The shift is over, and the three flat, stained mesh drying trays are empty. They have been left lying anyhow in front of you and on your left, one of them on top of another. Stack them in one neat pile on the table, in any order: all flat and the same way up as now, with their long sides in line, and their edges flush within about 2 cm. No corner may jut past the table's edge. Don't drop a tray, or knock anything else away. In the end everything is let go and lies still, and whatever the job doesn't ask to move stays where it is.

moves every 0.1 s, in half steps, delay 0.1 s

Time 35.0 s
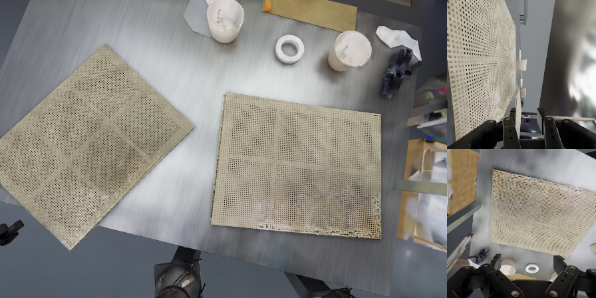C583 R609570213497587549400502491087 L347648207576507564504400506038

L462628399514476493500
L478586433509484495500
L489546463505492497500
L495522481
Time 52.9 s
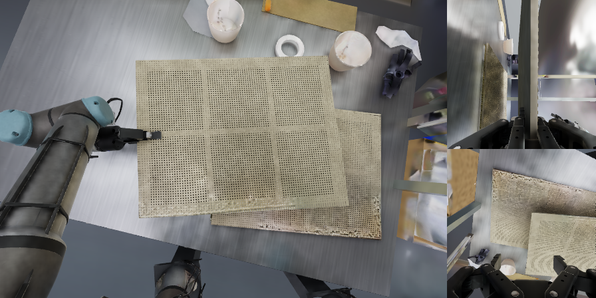C583 R609570213497587549400502491087 L462635274600498503498400501010

L746478440502540504490
L740478423502540501490
L738478406502540501490
L720480399502538501490
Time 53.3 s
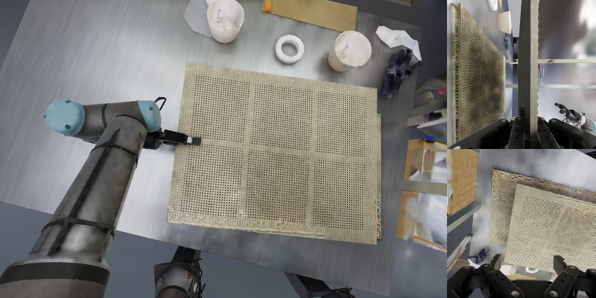C583 R609570213497587549400502491087 L495632266599499484499400501010

L683484407502532501490
L633488426502524501490
L586492452502516501490
L550496471502510501490
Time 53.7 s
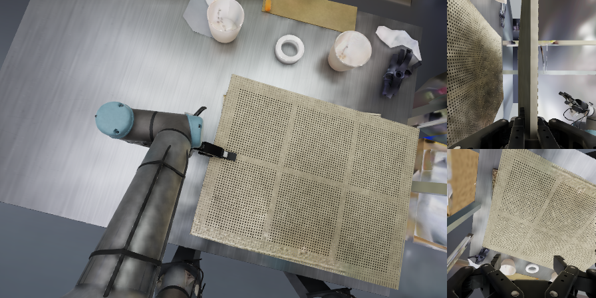C583 R609570213497587549400502491087 L516630255596500472500400501010

L527498486
L514500496
L508500499
L504500501
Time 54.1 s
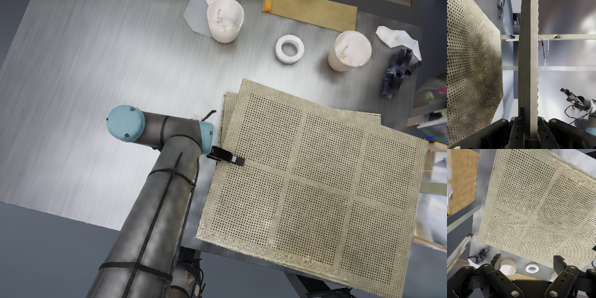C583 R609570213497587549400502491087 L519629254595500469500400500010

hold
hold
hold
hold
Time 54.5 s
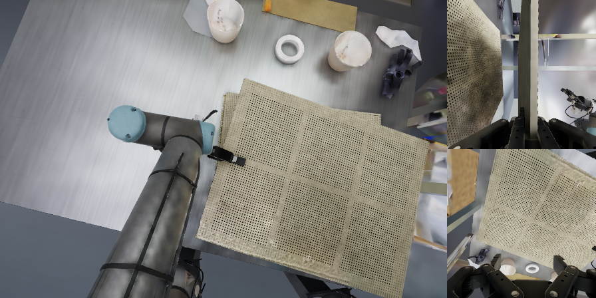C583 R609570213497587549400502491087 L519629254595500469500400500010

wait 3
L499504502
L500506503500498503490
L499510504502498504490
L499514507502498507490
L499514507504496508490
L501516508502496510490
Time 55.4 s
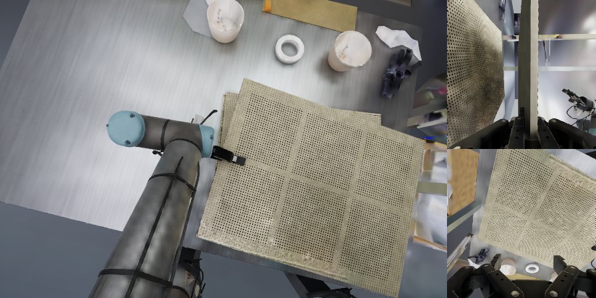C583 R609570213497587549400502491087 L519630254595502470502400499010

L501514508502494510490
L501514508502492510490
L500512510504492508490
L500510510502492507490
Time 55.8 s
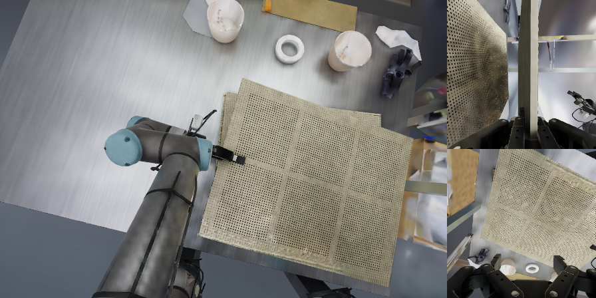C583 R609570213497587549400502491087 L519633255596506472506400498010

L500510510502492507490
L501508508501492506490
L499508507502490504490
L499508507502490504490
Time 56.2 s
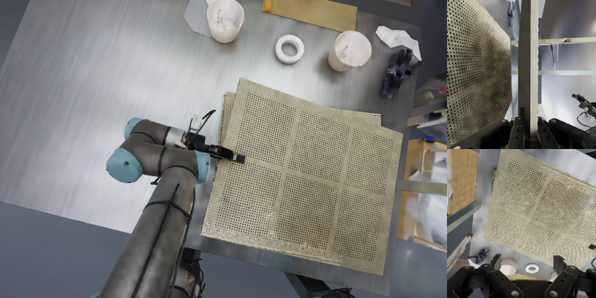C583 R609570213497587549400502491087 L519634256596510474510400498010

L499506507502490504490
L499506507500490503490
L499508507500490503490
L499508507500490503490
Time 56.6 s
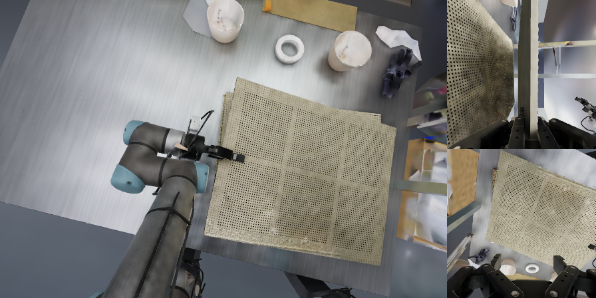C583 R609570213497587549400502491087 L519635257597512478512401497010

L501508506502490501490
L501508506500490500490
L501506506500490500490
L500506503500490500490
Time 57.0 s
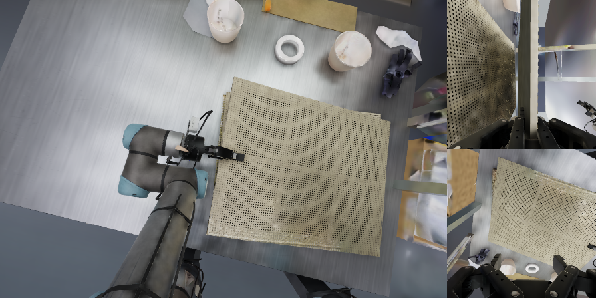C583 R609570213497587549400502491087 L519637258598513482513401497010

L500502503500490500490
L499500502500490500490
L500502500500490500490
L500504500500490500490
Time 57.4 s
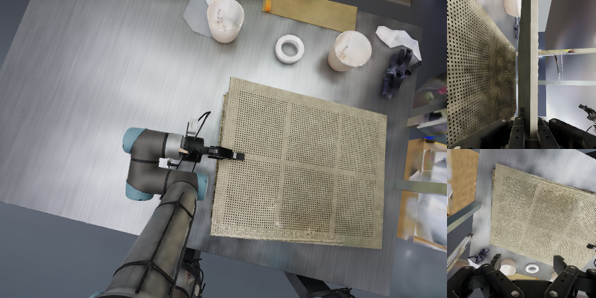C583 R609570213497587549400502491087 L519637258598514486514401498010

L498516499500494500490
L498526499
L498536499
L497540500499498502490
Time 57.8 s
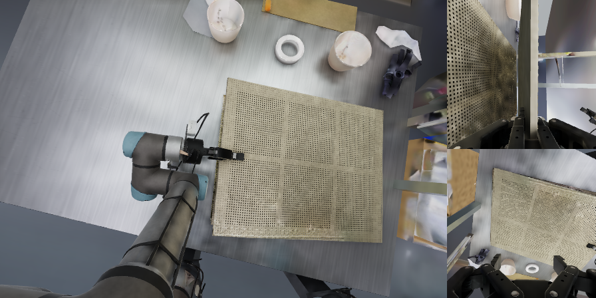C583 R609570213497587549400502491087 L519639258598514489514401498010

L497536500
L497530500
L494532501501500506514
L493538499501500508500
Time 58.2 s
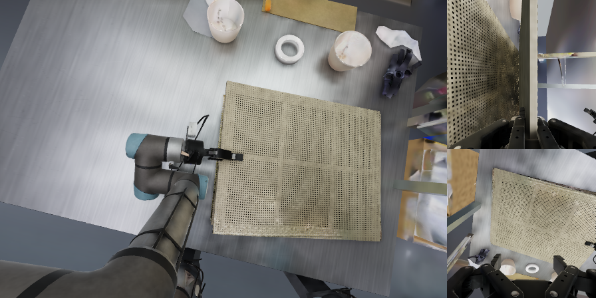C583 R609570213497587549400502491087 L519643258598515489515401499009

L492544501501500511509
L490546500501500514509
L483540502503500513505
L475534502503500513495
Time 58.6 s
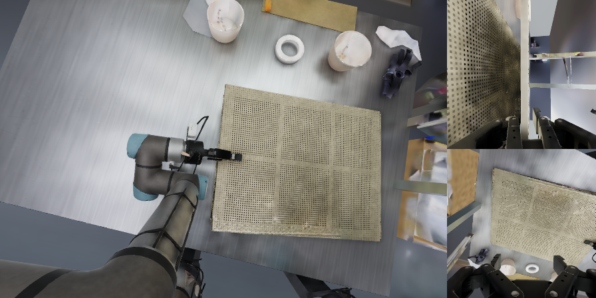C583 R609570213497587549400502491087 L518648258598519489519402498021

L466526503501500511500
L461520504501500511500
L462518502501500514505
L466518503503500518500
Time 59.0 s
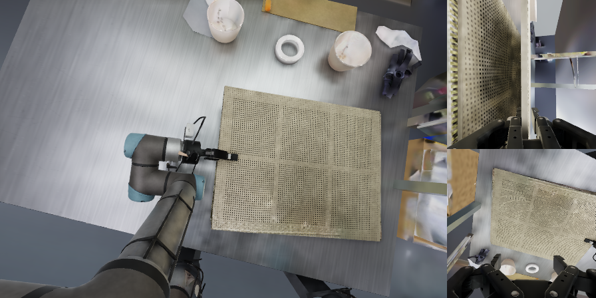C583 R609570213497587549400502491087 L515651258597524490523403498019

L475520502502500525509
L480520502503500531509
L485522503505500535510
L490522502505500538509
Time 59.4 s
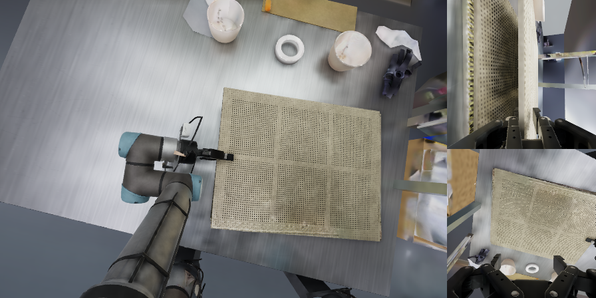C583 R609570213497587549400502491087 L512653259594533490533406497025

L492524501505500538511
L492526501504500539509
L486526501503500534506
L477528502503500528505
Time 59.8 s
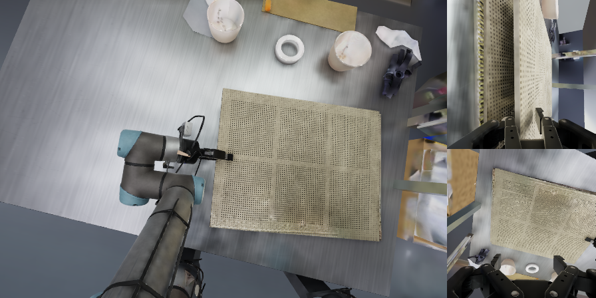C583 R609570213497587549400502491087 L510657259587549491549413495036

L472530503502500525500
L466530503502500523500
L463530504503500518500
L462528505503500515500
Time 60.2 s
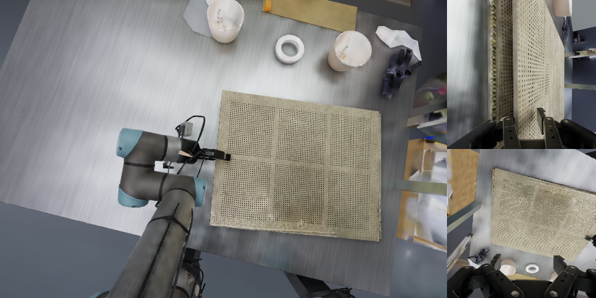C583 R609570213497587549400502491087 L507660259582557491557418494038

L461526507502500510500
L461526507502500507500
L458520507
L457518506
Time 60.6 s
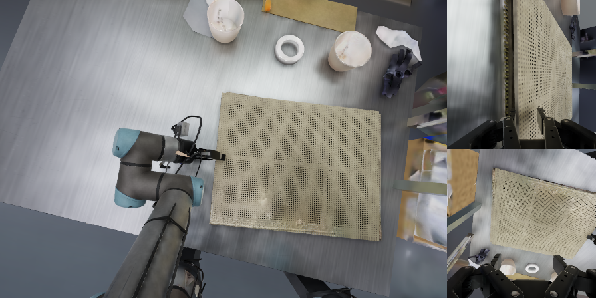C583 R609570213497587549400502491087 L503663259579561491560421493038

L473508504
L490500502
L507500501
L518498500
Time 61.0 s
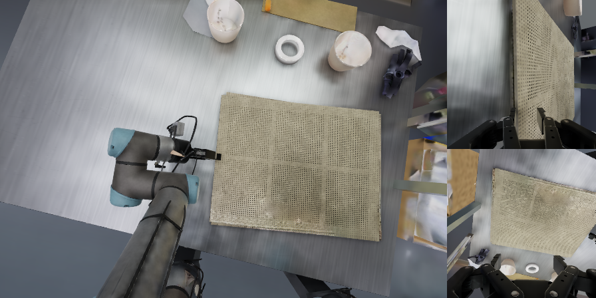C583 R609570213497587549400502491087 L500664260579561491561421493038

L527498499
L531500497
L529502496
L524502496
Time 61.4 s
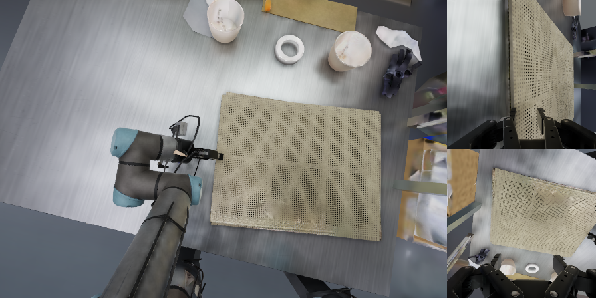C583 R609570213497587549400502491087 L502663260579561492561421493038

L513504497
L504504498
L490504500
L479502501
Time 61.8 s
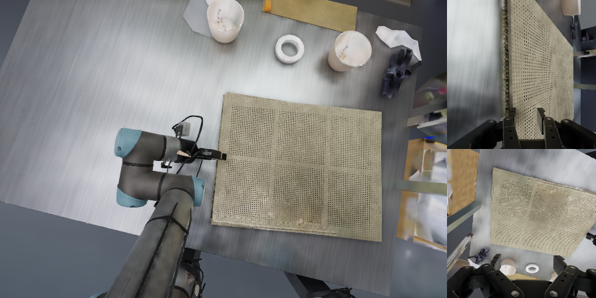C583 R609570213497587549400502491087 L504663260579561492561421493038

L470498501
L465492505
L471492504
L471486504
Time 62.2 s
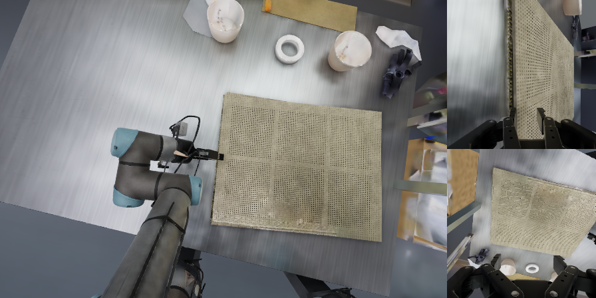C583 R609570213497587549400502491087 L501663260578561491561421493038

L471482504
L471476504500498500514
L471472504500498500514
L473468504500500500523
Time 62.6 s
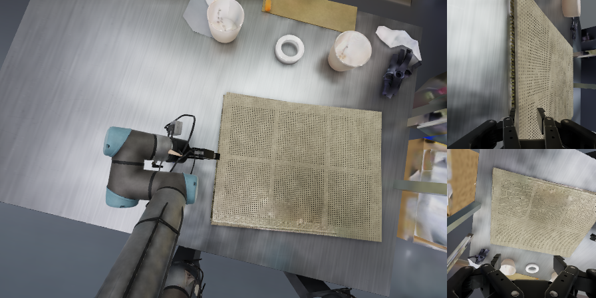C583 R609570213497587549400502491087 L498661260578561491561421493038

L475466505500500500523
L479462503500500500522
L482462503500500500518
L486470504500500500511
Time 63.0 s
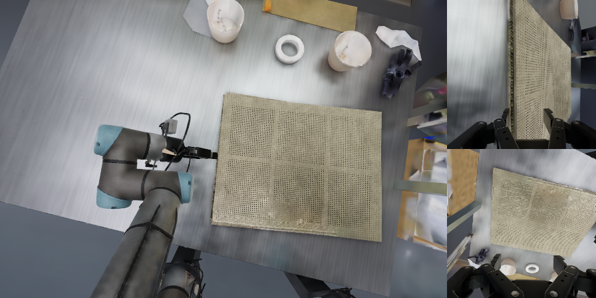C583 R609570213497587549400502491087 L495657260578561491561421493059

L490480502500500500509
L495488503
L496494502
L499496502
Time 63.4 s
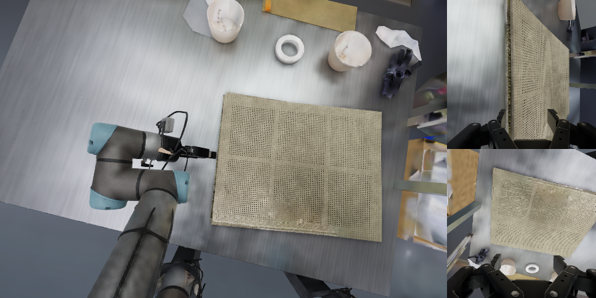C583 R609570213497587549400502491087 L494654260578561491561421493069

hold
hold
hold
hold
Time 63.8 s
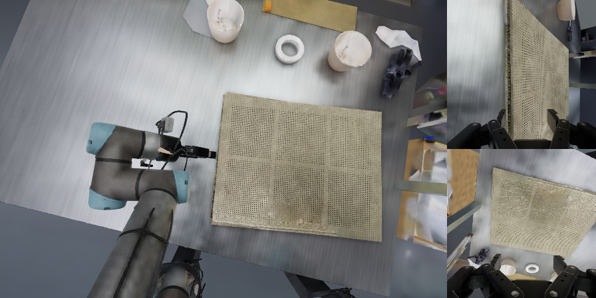C583 R609570213497587549400502491087 L494654261579561491561421493069

hold
hold
hold
hold
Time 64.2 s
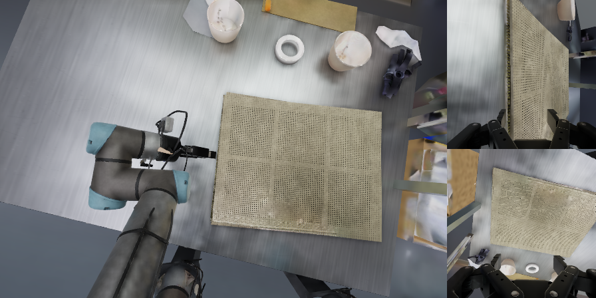C583 R609570213497587549400502491087 L494654261579561491561421493069

hold
hold
hold
hold
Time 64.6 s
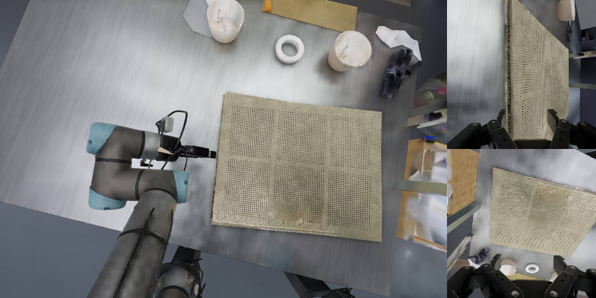C583 R609570213497587549400502491087 L494654261579561491561421493069

hold
hold
hold
hold
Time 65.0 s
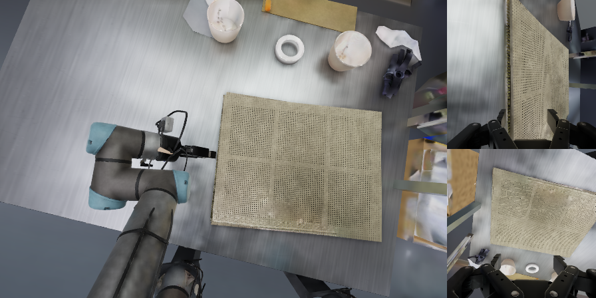C583 R609570213497587549400502491087 L494654261578561491561421493069

done
